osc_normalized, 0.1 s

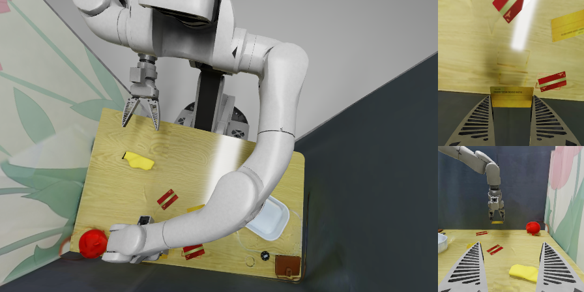R 168 -198 216, 97 12 -21, 12 -99 0, 119. L 618 -32 117, 33 7 -94, -22 98 0, 80. Base. Camera 323 151 993, -19 -5 -98, -23 97 0

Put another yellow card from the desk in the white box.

[0.000, 0.000, 0.000, 0.000, 0.000, 0.000, -0.98, 0.000, -0.004, 0.006, 0.000, 0.000, 0.000, -0.30, 0.000, 0.000, 0.000]
